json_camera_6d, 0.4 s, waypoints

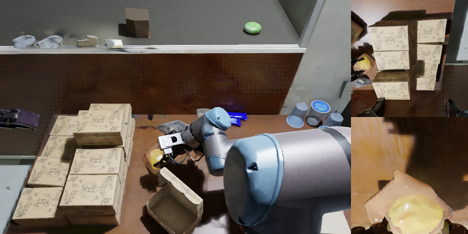R -66 148 975, -66 46 60, -10 73 -67, 73. L -348 19 581, 4 22 98, -100 -1 4, 88. Camera 862, -1 -68 -74
{"right": {"position": [-0.066, 0.148, 0.975], "rotation": [0.748, 0.500, 0.436, -0.096, 0.732, -0.674], "gripper": 0.073}, "left": {"position": [-0.348, 0.019, 0.581], "rotation": [-0.016, 0.976, -0.217, -0.999, -0.008, 0.038], "gripper": 0.088}}

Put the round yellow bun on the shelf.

{"right": {"position": [-0.038, -0.001, 0.964], "rotation": [0.732, 0.618, 0.286, -0.339, 0.695, -0.634], "gripper": 0.072}, "left": {"position": [-0.348, 0.019, 0.581], "rotation": [-0.016, 0.976, -0.217, -0.999, -0.008, 0.038], "gripper": 0.088}}
